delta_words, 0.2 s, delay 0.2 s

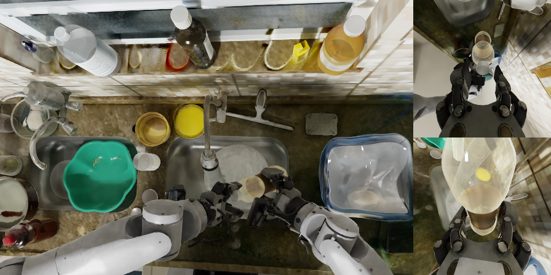R -24 1063 -23, -69 51 51, 32 -42 85, 72. L -85 945 -56, 50 84 21, 11 -31 95, 49. Camera 1290, -16 98 9, 99 16 0

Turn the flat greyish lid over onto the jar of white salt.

R right 6 up 10 away 15 tipnear 1 cw 1 tipleft 3 close 40 L left 38 up 28 near 11 tipnear 1 ccw 2 tipleft 1 open 2
